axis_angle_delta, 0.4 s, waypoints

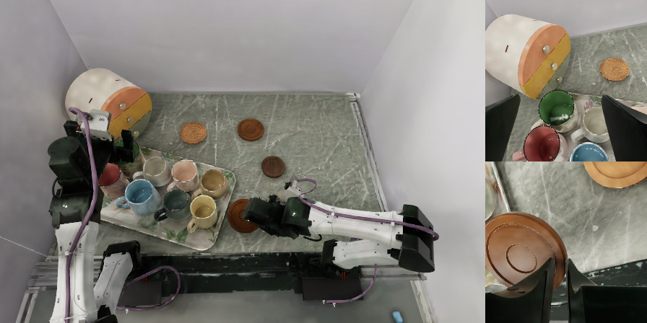R 123 -92 106, 53 8 -84, -43 -83 -35, 12. L 283 320 332, 99 -5 -15, -8 -98 -16, 92. Camera -177 5 958, 51 -4 -86, -2 -100 4

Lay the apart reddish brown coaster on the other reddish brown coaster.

right position: 16.3 -1.9 2.4; rotation: -0.84 0.48 0.25 6.5; gripper: 0.0
left position: 0.0 0.0 0.0; rotation: -0.45 -0.60 -0.67 0.1
